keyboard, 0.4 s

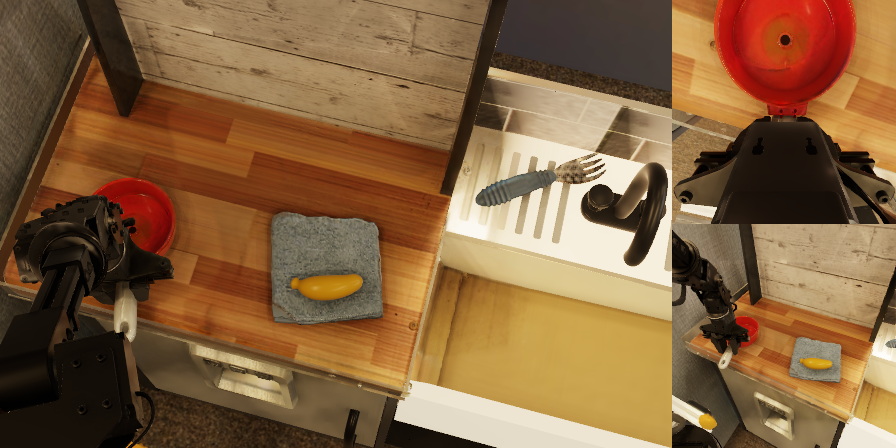R -192 828 257, 0 100 1, 100 0 7, 20. Camera 999, 0 93 36, 100 0 0

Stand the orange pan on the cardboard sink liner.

> r28 w3 i1 x20
